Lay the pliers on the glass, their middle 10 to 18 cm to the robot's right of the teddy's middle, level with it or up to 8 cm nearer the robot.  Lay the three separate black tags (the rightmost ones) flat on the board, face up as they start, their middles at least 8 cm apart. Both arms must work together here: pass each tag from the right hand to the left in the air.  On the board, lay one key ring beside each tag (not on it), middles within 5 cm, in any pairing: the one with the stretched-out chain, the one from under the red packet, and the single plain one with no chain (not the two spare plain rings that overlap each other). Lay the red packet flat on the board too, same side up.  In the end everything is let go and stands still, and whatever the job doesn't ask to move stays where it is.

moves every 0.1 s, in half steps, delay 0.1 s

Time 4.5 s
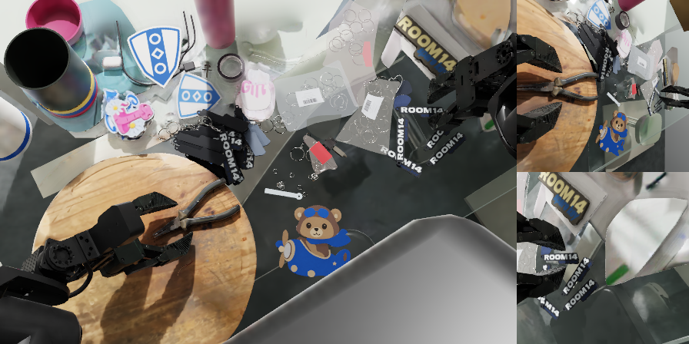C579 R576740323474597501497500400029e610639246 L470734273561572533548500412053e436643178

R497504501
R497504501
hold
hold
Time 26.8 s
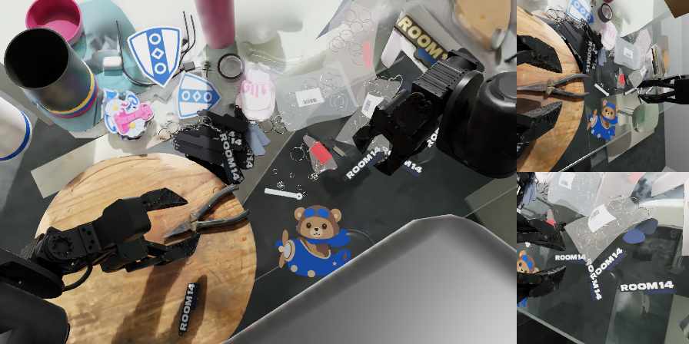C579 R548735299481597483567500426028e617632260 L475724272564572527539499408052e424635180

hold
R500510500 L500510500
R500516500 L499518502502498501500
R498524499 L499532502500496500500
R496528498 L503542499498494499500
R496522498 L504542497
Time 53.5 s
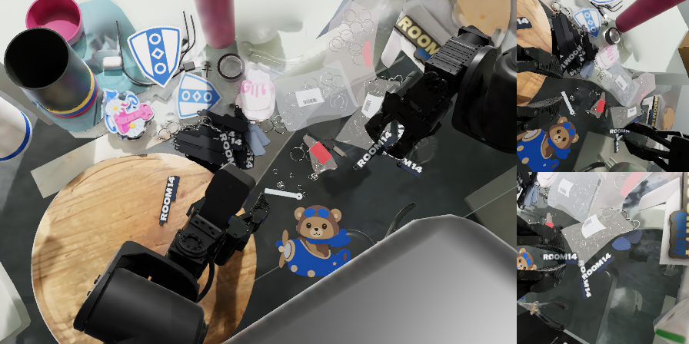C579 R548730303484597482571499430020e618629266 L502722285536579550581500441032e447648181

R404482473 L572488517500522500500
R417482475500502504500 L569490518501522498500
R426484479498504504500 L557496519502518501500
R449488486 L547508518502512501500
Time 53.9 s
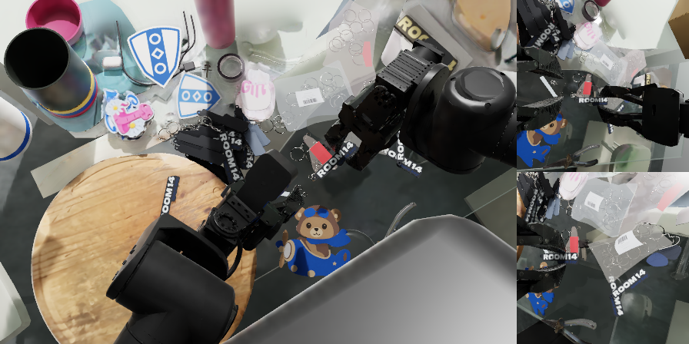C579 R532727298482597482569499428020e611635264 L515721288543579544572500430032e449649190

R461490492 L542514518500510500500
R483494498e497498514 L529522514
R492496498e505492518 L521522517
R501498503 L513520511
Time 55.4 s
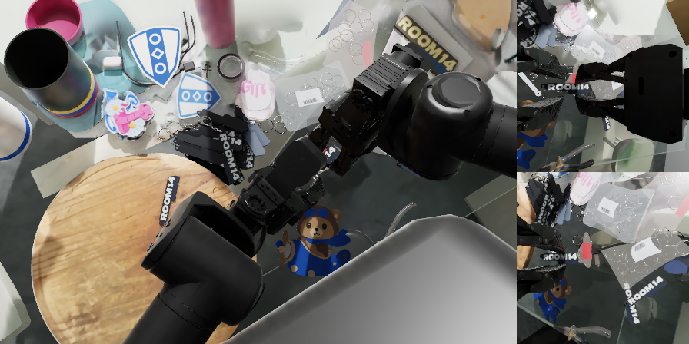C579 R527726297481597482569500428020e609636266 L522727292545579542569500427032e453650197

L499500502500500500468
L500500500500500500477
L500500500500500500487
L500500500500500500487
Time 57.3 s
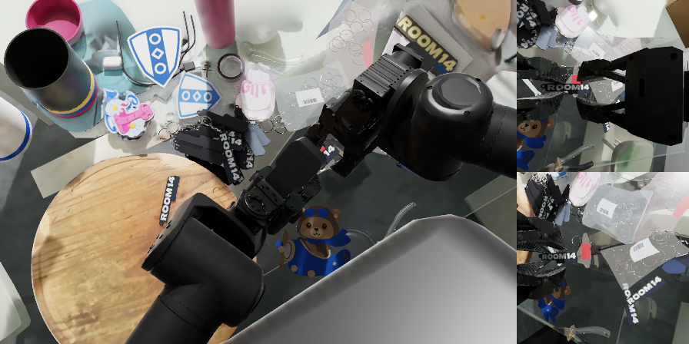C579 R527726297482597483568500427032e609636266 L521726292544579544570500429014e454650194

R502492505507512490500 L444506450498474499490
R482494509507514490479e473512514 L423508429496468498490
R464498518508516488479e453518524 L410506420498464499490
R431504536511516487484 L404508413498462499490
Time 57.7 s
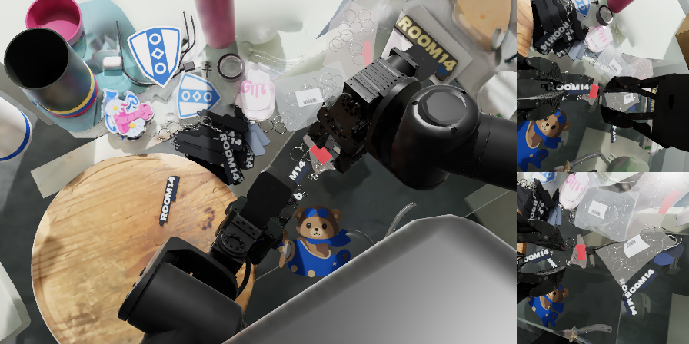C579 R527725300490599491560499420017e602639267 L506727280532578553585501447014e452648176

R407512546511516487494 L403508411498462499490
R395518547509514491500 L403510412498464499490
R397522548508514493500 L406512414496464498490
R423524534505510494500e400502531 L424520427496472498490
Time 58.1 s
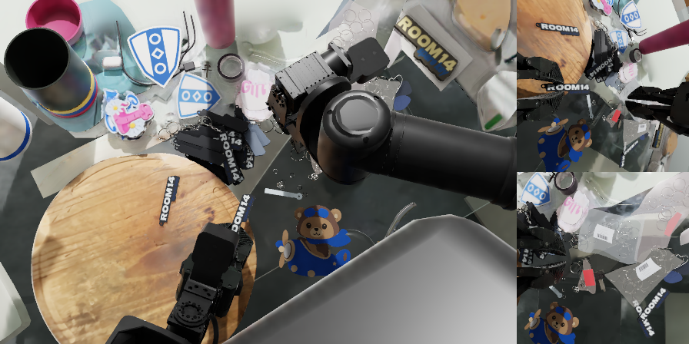C579 R510730310498600498550499413012e583644271 L486728265518578560596500471014e451642156

R445524522504506495500e429494528 L443526443498478499490
R474518516 L464532465497488501490
R487512505 L484534479
R497508501 L492522494
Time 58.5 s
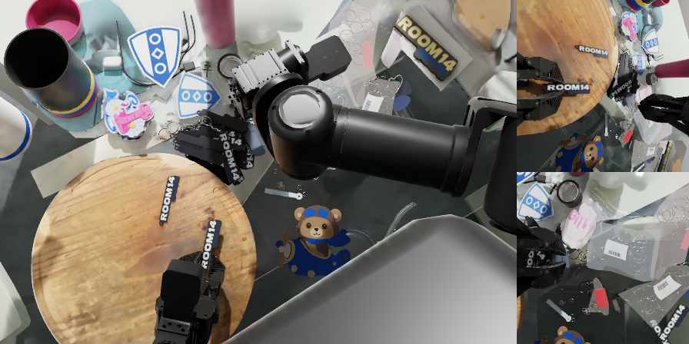C579 R503734313500600501548500412012e572644275 L479733257512579560598500480014e452638148

L496512498
Re501492516
Re501492516
R499496506
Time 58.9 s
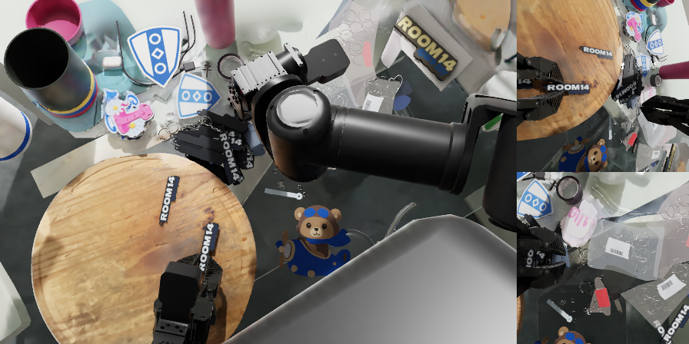C579 R503735312500600500548500412012e571644276 L478735257512579560598500481014e452638148

hold
hold
hold
hold
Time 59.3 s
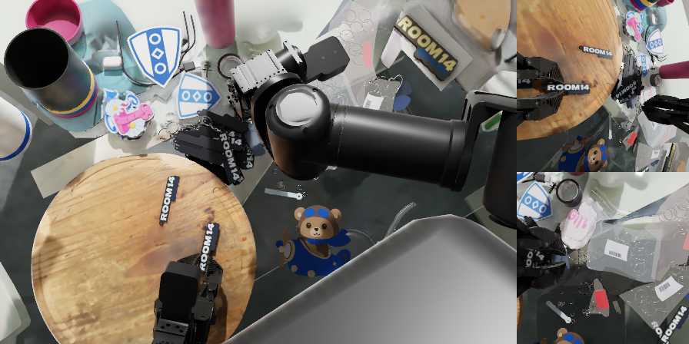C579 R503734313500600500548500412012e571643276 L478735257512579560598500480014e452638148

hold
hold
hold
R508508502 L500500500500498500521
R512514503 L500500500500498500521
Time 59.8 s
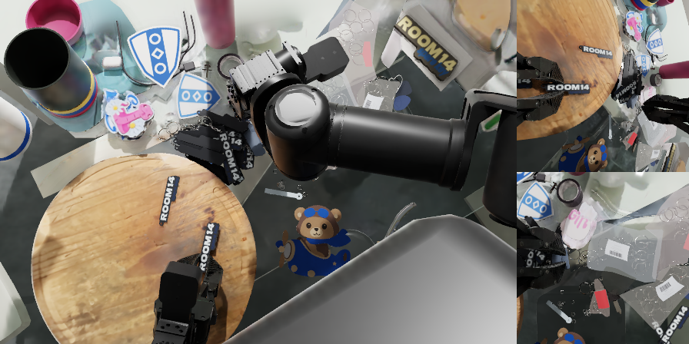C579 R503735313500600501548501412012e571643276 L478735257512579560598500481015e452638148

R516524503 L500500500500498500517
R518532504 L498500499500500500507
R514526503 L498492499502498501500
R507518499e498496508 L498486499
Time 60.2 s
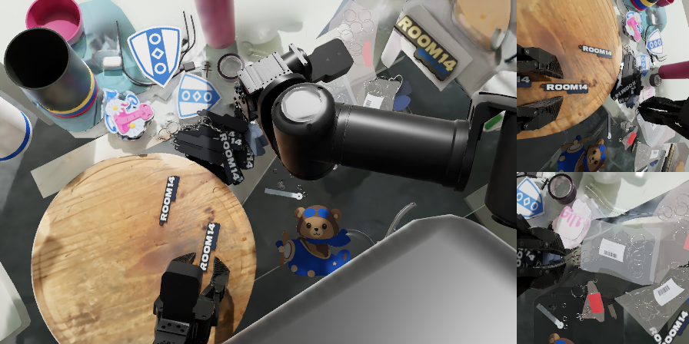C579 R505739314500600501548501412012e572643276 L478734257512579561598500481032e452638148

R499512497e497494510 L483472498505496498500
R504508502 L464462496507494499500
R504506502 L429462490507494499500
R504504500 L408462488509494500500
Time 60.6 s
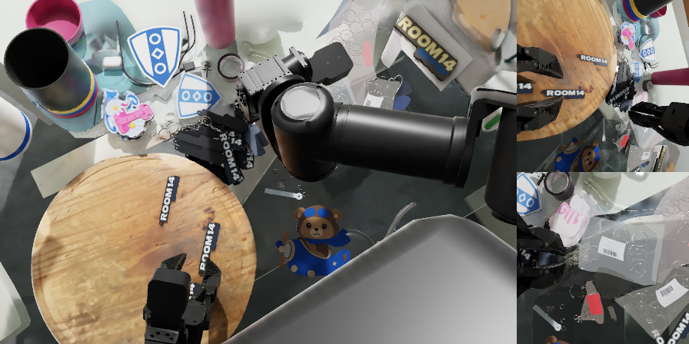C579 R505741314500600500548500412012e572643277 L472727257511575565599499484033e449633143

R504504500 L383464485508494502500
R503504499 L384464481507494499500
R504504500 L377464482508492502500
R504504500 L378466481508492502500
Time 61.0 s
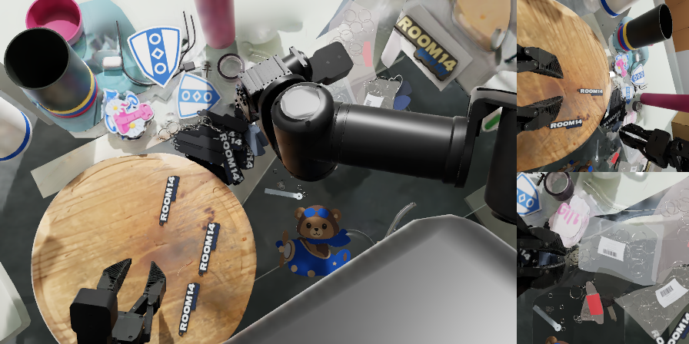C579 R505741314500600501548501412012e571643277 L449719254508571570599500489033e441624138

R503504499 L387470481506494501500
R503504499e502494510 L393472483506494501500
R503504499e501494512 L421480488504494502500
R505504498 L447488490502496501500
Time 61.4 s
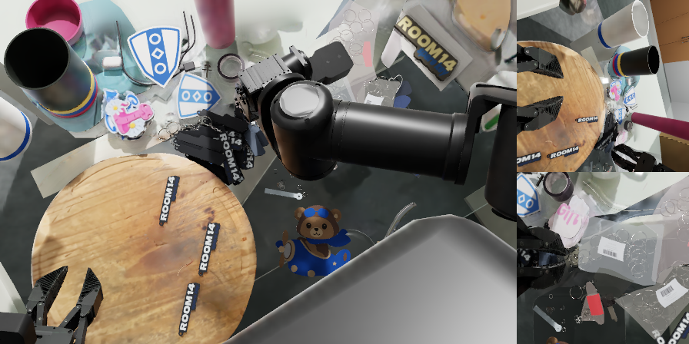C579 R505741314500600500548500412012e571642278 L429714252505567574600500494033e436618135

R505504498 L478494496
R504504497 L490500497
R504504497
R505504498
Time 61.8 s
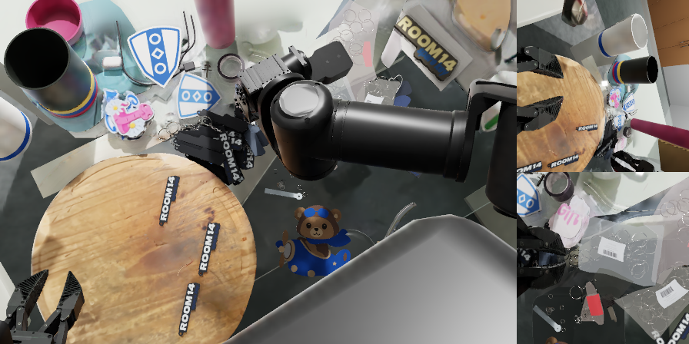C579 R505741314500600500548501412012e572642279 L426713251505567574600500494033e436617135

R505504498
R504504497
R504504497
R505504498
R505504498
R504504497
R504504497
R505504498
R505504498
R504504497
R504502497
R505502498500500500488
R505502498500500500488
R504502497498500499493
R504504497
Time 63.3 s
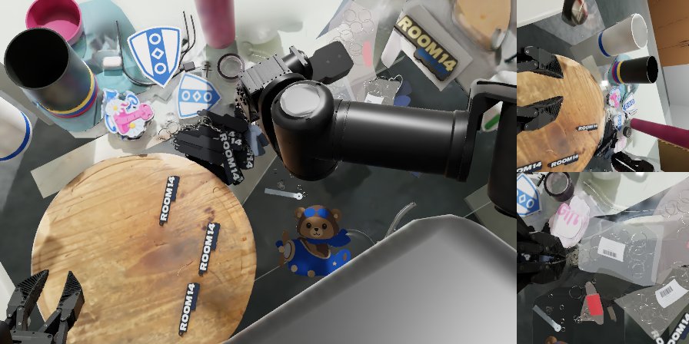C579 R505741314500600501548501412001e572642279 L426713251505567574600500494033e436617135

R503504499
R503502499
R504502497
R504502497
R503502499
R503502499
R504502497
R504502497
R503502499
R503502499
R504502497
R504502497
R503502499
R503502499
R504502497
R504502495500494500499
R505502494500488500499
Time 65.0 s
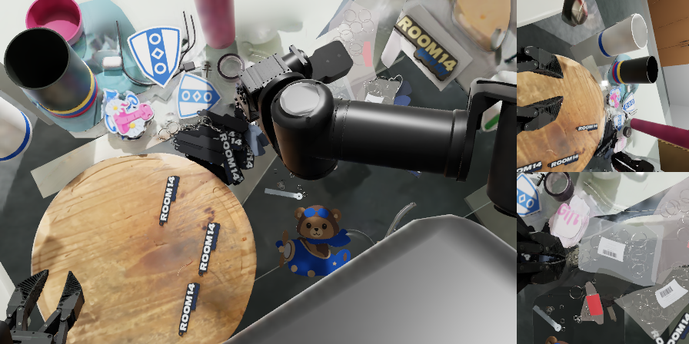C579 R505741314499600500549500413001e573642280 L426713251505567574600500494033e436617135

R507494490500472500499
R511488487500460500499
R510474494502452501499
R504462500503446504499
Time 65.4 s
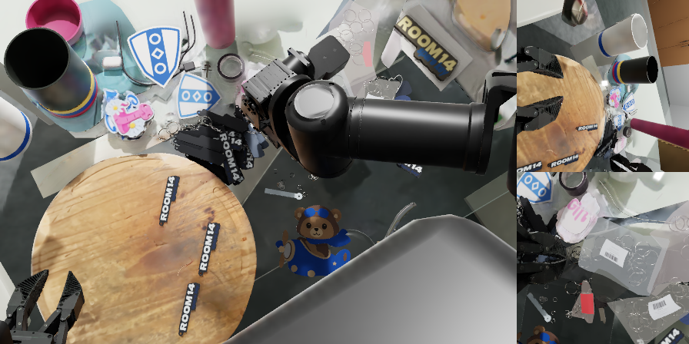C579 R506740311499600500567500426001e577640282 L426713251505567574600500494033e436617135

R490460497503444504499
R482460491503444504499
R459468474503444504499
R449478464504444502499
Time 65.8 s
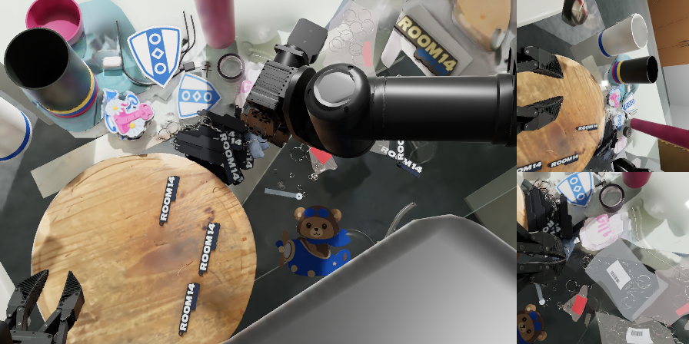C579 R503732307497600500593503463001e581635289 L426713251505567574600500494033e436617135

R433484450501444503499
R426488446501444503499
R423490447503444504499
R423488444502444505499
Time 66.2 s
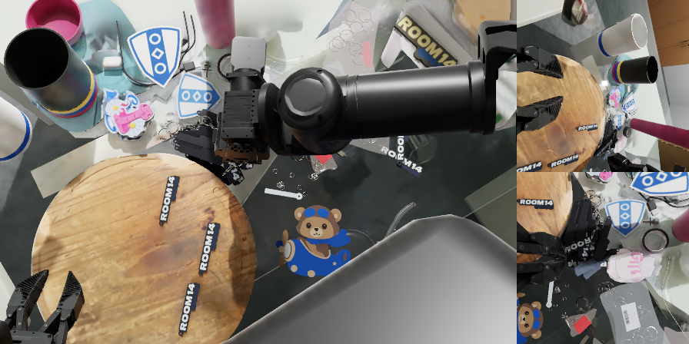C579 R492731297496600498600504498001e574633292 L426713251505567574600500494033e436617135

R424490445502444505499
R427492449503446504500
R440502459501456503500
R451510469501466503500
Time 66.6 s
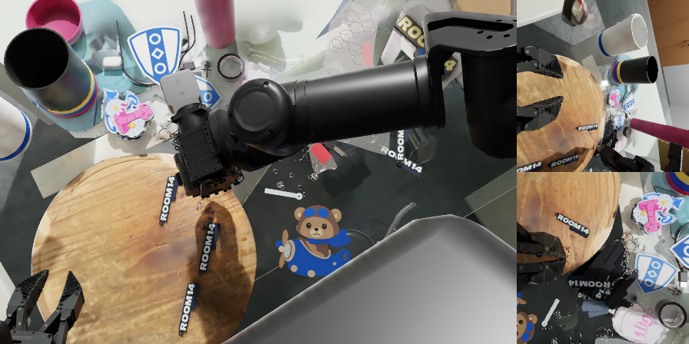C579 R477731284494600496591507540001e560632293 L426713251505567574600500494033e436617135

R471520486504482502500
R483522494502492501500
R495516497
R496508500
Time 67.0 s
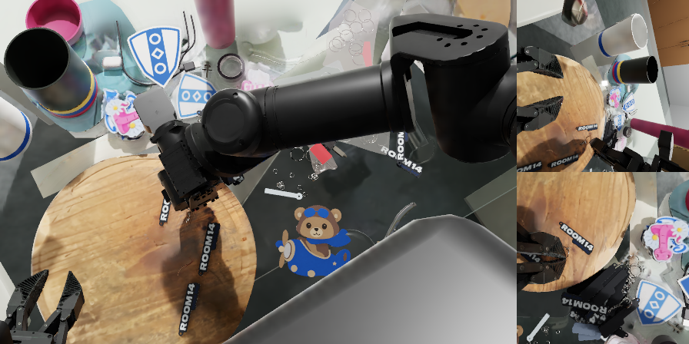C579 R474735282494600496588507547001e553631292 L426713251505567574600500494033e436617135

R494500499
R496498500
R498498499502500501514
R498498499502500501511
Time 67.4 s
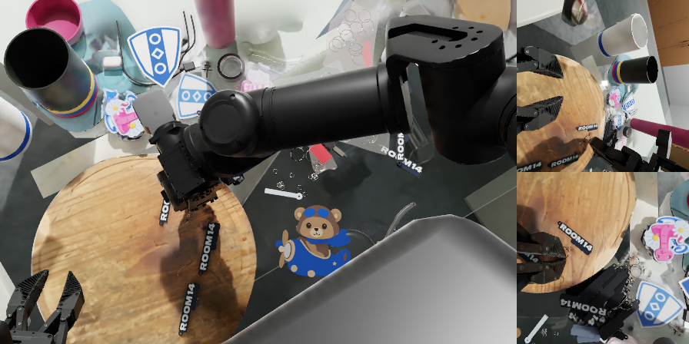C579 R473736282494600497588507547002e552631291 L426713251505567574600500494033e436617135

R499498497500498500507
hold
hold
hold
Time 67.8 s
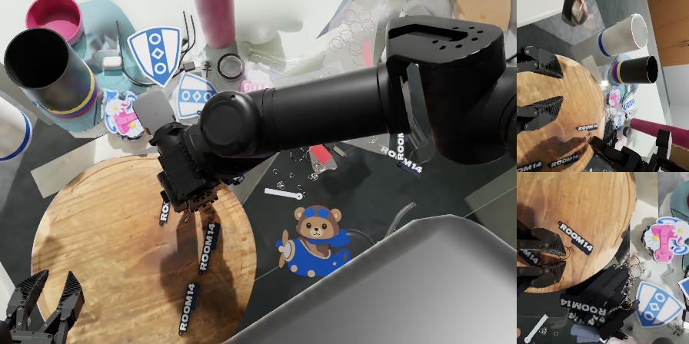C579 R473736282494600497588507548010e553631292 L426713251505567574600500494033e436617135

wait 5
R500492500504500502500
R500484500505502503500
R520476505512502503537
R538472514517504506537
R573480520521504508527
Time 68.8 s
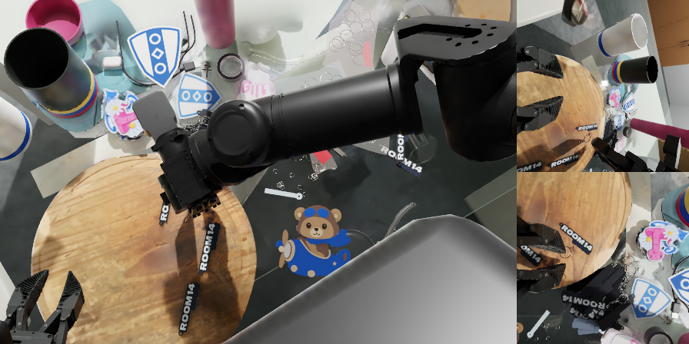C579 R475730284491599506588505547036e561631293 L426713251505567574600500494033e436617135

R603490526522504509511
R628500529523504507500
R635502533523504507500
R638504532522504506500e635484475
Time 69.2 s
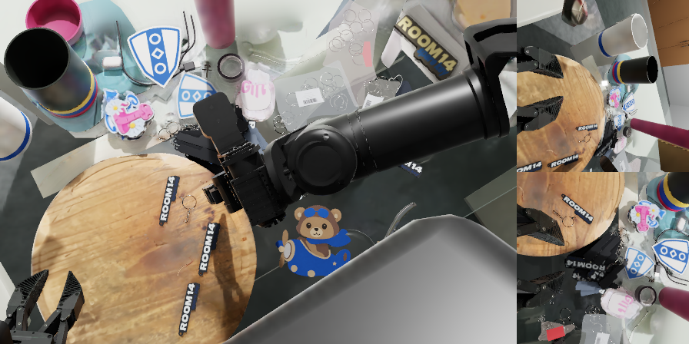C579 R493728291484596523589504546046e580631293 L426713251505567574600500494033e436617135

R640506533522504506500e629476467
R632510526522506506500
R626512524521506503500
R597520512513504502500
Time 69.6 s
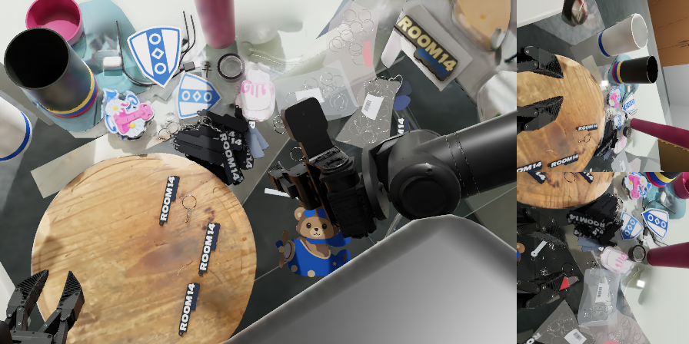C579 R520728299478588542590501544047e604626288 L426713251505567574600500494033e436617135

R570528507508502502500
R538526505
R522522500
R506510501
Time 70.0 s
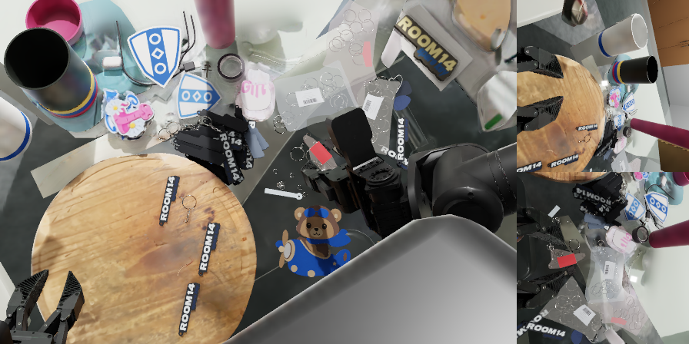C579 R529732301478586545590500543047e610624286 L426713251505567574600500494033e436617135

R500504500
hold
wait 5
R499508497500496500500
R499516497500492500500
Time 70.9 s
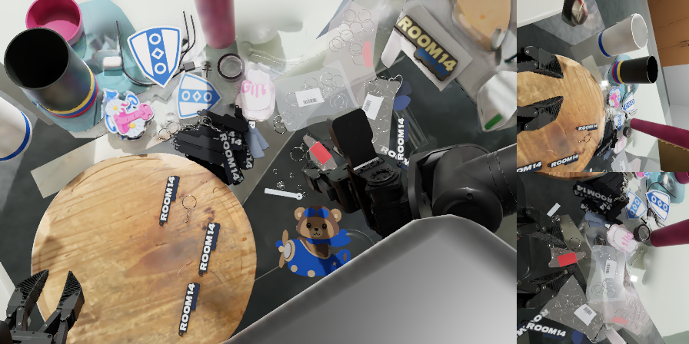C579 R528733301477586545590501544047e610624285 L426713251505567574600500494033e436617135

R500526496499488497500
R499530497501488498500
R497524501
R501518498
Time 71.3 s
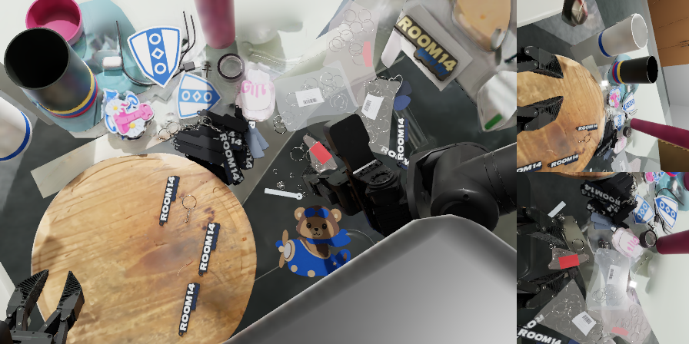C579 R528739300475586544587500550047e608625285 L426713251505567574600500494033e436617135

R501510498
R501506498
hold
hold
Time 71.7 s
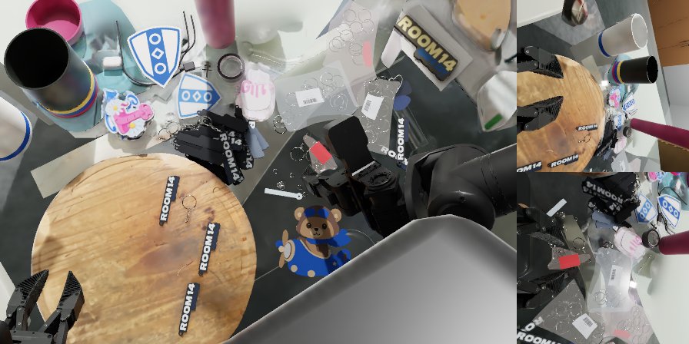C579 R528740300475586544587500550047e608626285 L426713251505567574600500494033e436617135

hold
hold
R501502498498500499460
R501502498498500499460
R504502495498500499461
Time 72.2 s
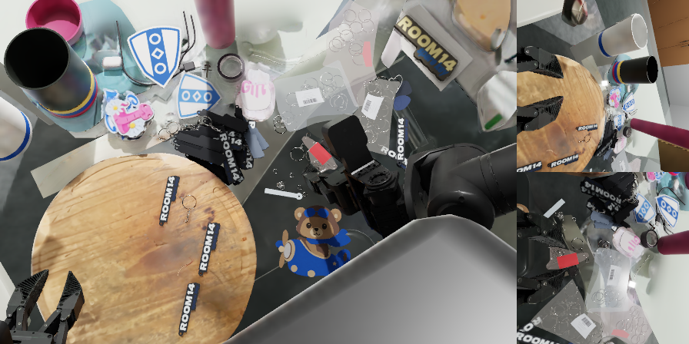C579 R528739300474586544587500550030e608626285 L426713251505567574600500494033e436617135

R507504495499500497479
R508504497499500497493
R506502496
R506502496
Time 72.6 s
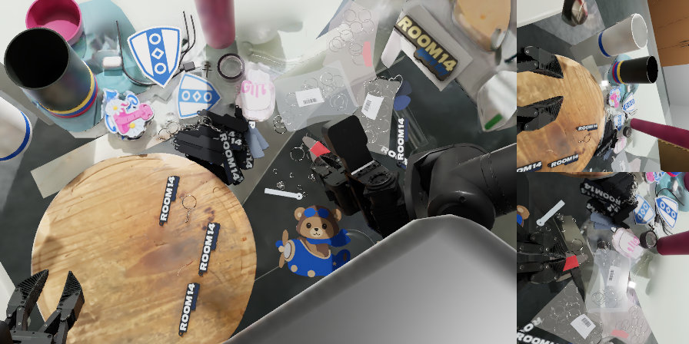C579 R528739300474586544587500550000e608626285 L426713251505567574600500494033e436617135

R506502496
R506502496
R506502496
R504502497
R503502499
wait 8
R503502499500500500540
R503502499500500500540
R502500501500500500540
R498498504500500500522
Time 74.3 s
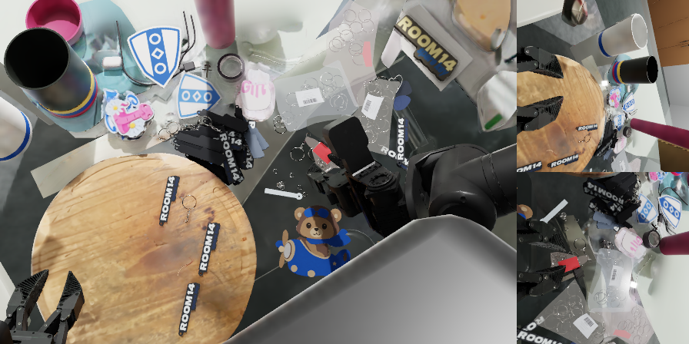C579 R529740299475587543586500550037e608626285 L426713251505567574600500494033e436617135

R496496505502500501510
R494496504
R494496504
R496498500
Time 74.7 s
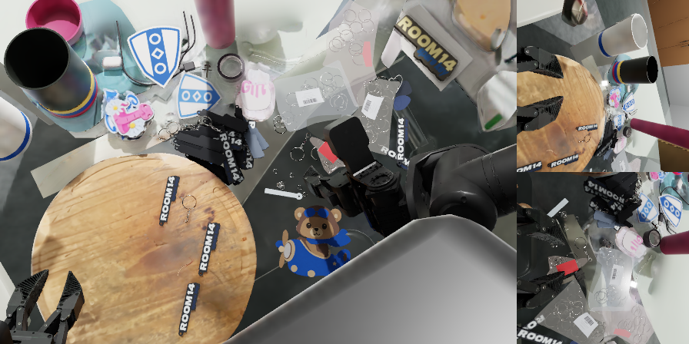C579 R529740300475587543586500550046e608626285 L426713251505567574600500494033e436617135

R496498500
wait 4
R499492502
R500484500
R501474503
R503470504
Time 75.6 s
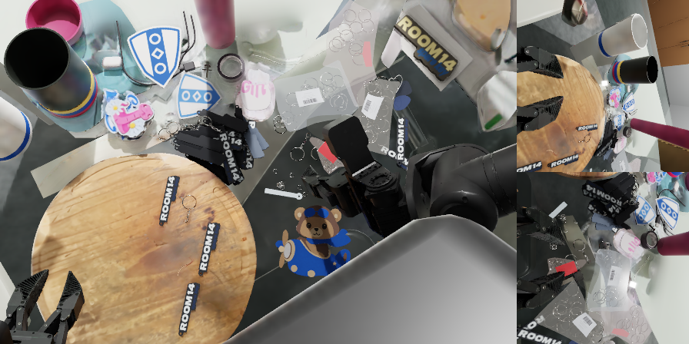C579 R528737299475586544586500550046e609625286 L426713251505567574600500494033e436617135

R504474506
R505480504
R504490502
R502496501
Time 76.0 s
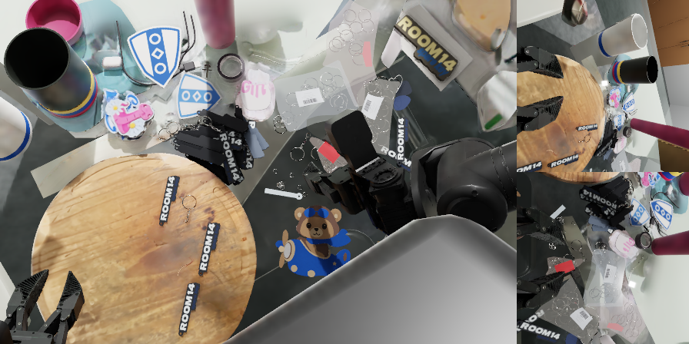C579 R528733300475586544586500550046e610623287 L426713251505567574600500494033e436617135

hold
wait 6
R497502501496508500494
R496502500491514500494
R484500501486528502488
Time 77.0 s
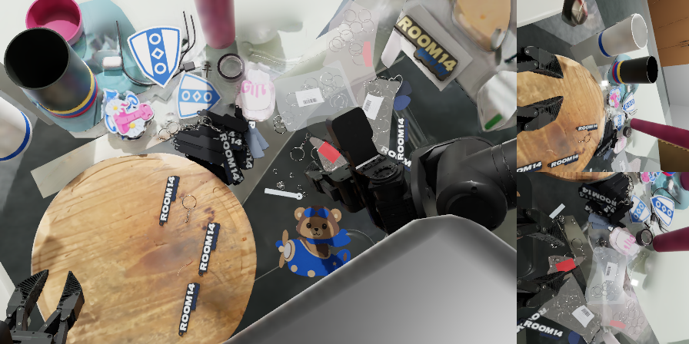C579 R529733300477588542588500547044e610623287 L426713251505567574600500494033e436617135

R479502501481540502490
R469502500476548504493
R471506499472554502500
R470504503474556503500
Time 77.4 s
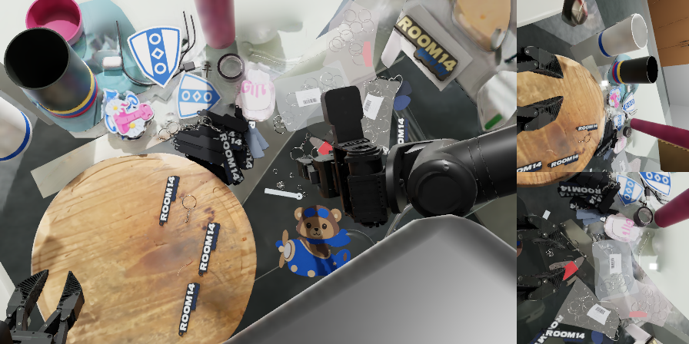C579 R525733300491595531599506511033e605627286 L426713251505567574600500494033e436617135

R469504500474556503500
R471506499472556502500
R469506500472556502500e465534476
R472504502474552503500e468532475
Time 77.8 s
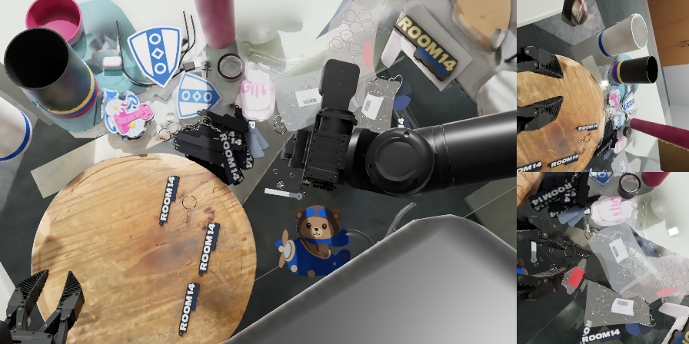C579 R520734301499599514595505469033e598633284 L426713251505567574600500494033e436617135

R475506497476548504500
R485506499484534501500
R487504498489520499500
R495504497494510499500
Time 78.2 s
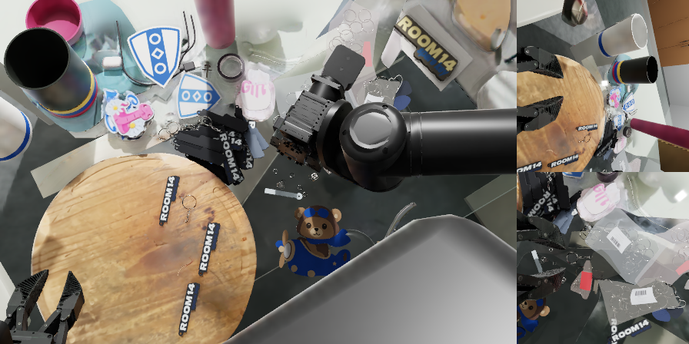C579 R517735301500600501584500446033e593637281 L426713251505567574600500494033e436617135

hold
hold
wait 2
R503508504
R506514510
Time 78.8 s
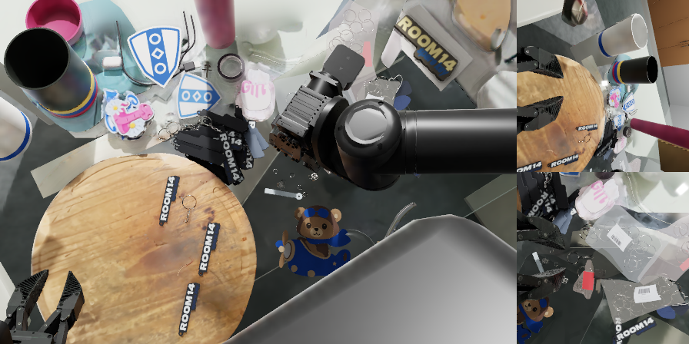C579 R517735301500600500583500445033e592637281 L426713251505567574600500494033e436617135

R507524512
R506530514
R503522508
R500514504
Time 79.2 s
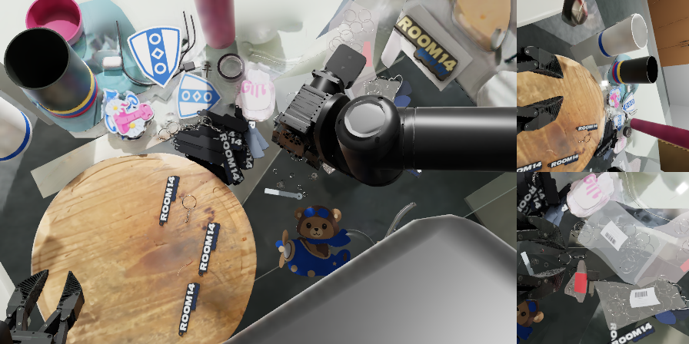C579 R518740303500600500583500444033e591638281 L426713251505567574600500494033e436617135

R497508501
R500506500
R499504497
R499504497
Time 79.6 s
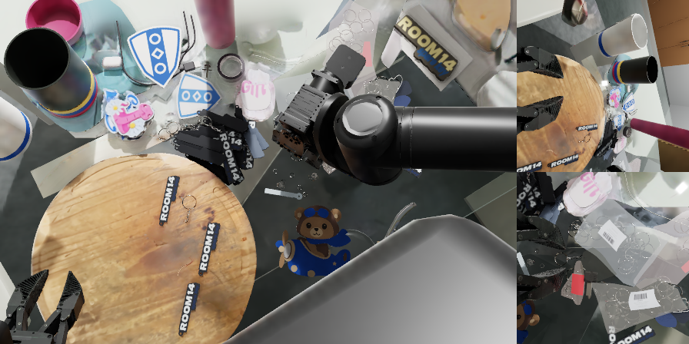C579 R518742304500600500583500444033e590638281 L426713251505567574600500494033e436617135

R499504497
R501504498
R501504498
R501504498
R502504496
R502504496
R502504496
R502504496
R502504496
R502504496
R502504496
R502504496
R502504496
R502504496
R502506496
R502506496
R502506496
R502506496
R504506497
R504506497
R504506497
